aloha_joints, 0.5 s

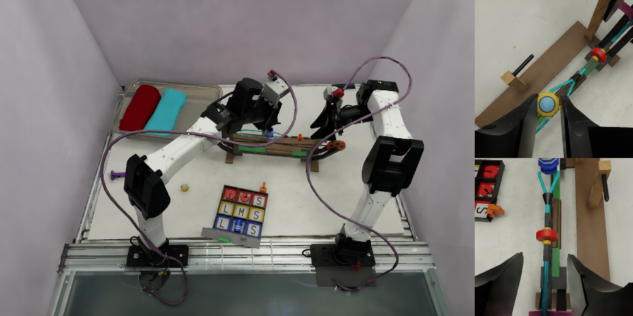R joints -10 113 104 -92 -67 -97, 363 -221 210, 8 92 -39, 99 -13 -9, 43. L joints -44 106 103 -27 7 4, 375 -78 264, 53 -69 -49, -79 -61 -1, 21. Camera -172 23 944, 51 2 -86, 0 -100 -2
[-0.766, 1.853, 1.799, -0.463, 0.131, 0.078, 0.26, -0.169, 1.972, 1.807, -1.612, -1.174, -1.691, 0.52]

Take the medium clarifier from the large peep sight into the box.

[-0.795, 1.871, 1.890, -0.632, 0.119, 0.087, 0.13, -0.169, 1.972, 1.807, -1.612, -1.174, -1.691, 0.53]
